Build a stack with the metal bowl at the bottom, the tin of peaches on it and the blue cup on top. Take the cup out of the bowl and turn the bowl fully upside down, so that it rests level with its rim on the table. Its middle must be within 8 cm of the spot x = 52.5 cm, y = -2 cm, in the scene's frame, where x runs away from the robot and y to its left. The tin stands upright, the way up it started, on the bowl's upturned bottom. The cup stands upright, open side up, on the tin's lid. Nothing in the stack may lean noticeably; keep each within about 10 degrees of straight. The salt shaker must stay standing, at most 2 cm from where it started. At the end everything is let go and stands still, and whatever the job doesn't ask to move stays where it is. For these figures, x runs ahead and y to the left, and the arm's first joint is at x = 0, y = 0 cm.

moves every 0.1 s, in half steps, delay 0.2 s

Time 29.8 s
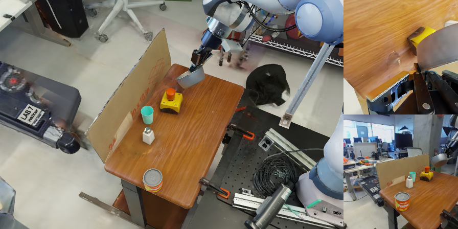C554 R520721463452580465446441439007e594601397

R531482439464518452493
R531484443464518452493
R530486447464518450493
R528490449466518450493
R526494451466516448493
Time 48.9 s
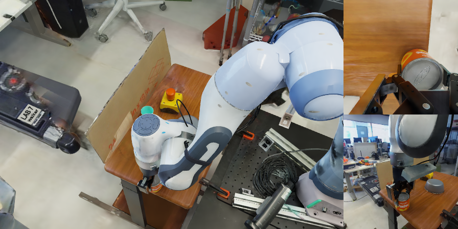C554 R484747358500600500458500409066e566599351

R540392554
R555420571498502500490
R570454579
R561478561
R561488559496498500490
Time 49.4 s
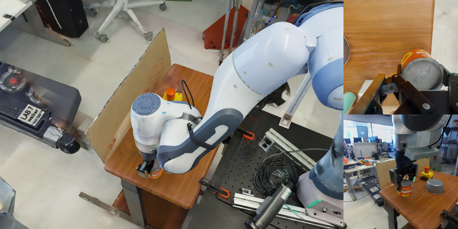C554 R485732366500600501455501411066e574592352

R557488559
R559488567496500502490
R548486552
R548484554496500506490
R547484556496498506490
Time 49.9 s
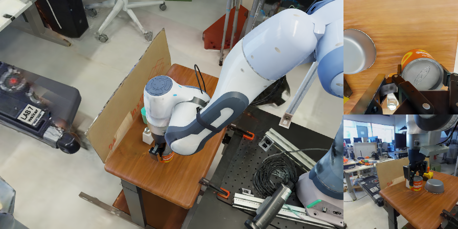C554 R495732381503600501453502412066e578590356

R553486565496498506490
R544486550496498506490
R544486554496500508490
R545486556496500508490
R551488564496500508490
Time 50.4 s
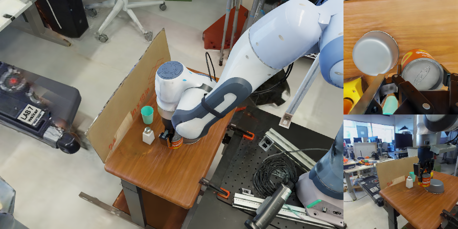C554 R502732393504600501452503412066e581589359

R542488550496500508490
R538490548498500508490
R534490540498498508490
R532490536498498508490
R529492531496498506490
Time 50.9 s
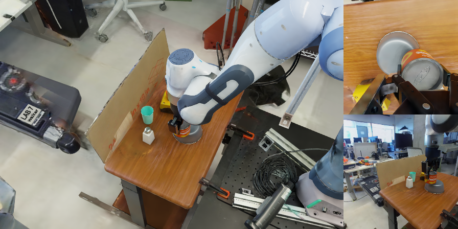C554 R509732405503600501450502413066e584588363

R525490527496498506490
R521490521496498508490
R516492511498498508490
R512496505498498506490
R508502498498498506490
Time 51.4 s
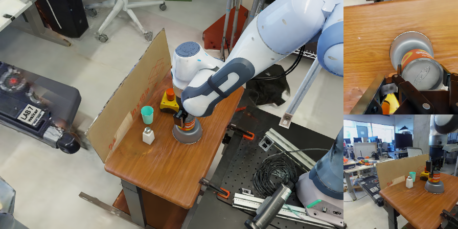C554 R514732412503600501450502414066e585588365

R506508498498498506490
R506508500498498506490
R504512500498498508490
R502514500498498508490
R502510500498498506490
